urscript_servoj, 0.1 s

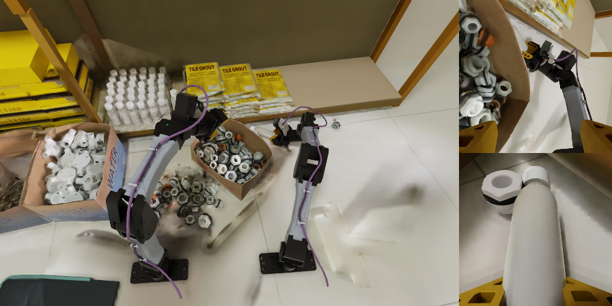R joints -18 156 129 -45 -57 -71, 574 -268 12, 42 75 -51, 88 -47 3, 27. L joints -22 98 100 -40 25 -59, 416 -11 300, 49 -66 -57, 18 -57 80, 57. Camera -152 -10 968, 56 -4 -83, -6 -100 0
servoj([-0.3118, 2.7216, 2.2516, -0.7770, -1.0011, -1.2316]) # right
rq_move(181) # right
servoj([-0.3761, 1.7181, 1.7378, -0.7068, 0.4422, -1.0328]) # left
rq_move(98) # left

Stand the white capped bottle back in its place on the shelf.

servoj([-0.3412, 2.4402, 1.9254, -0.7251, -1.0664, -1.2120]) # right
rq_move(255) # right
rq_move(95) # left
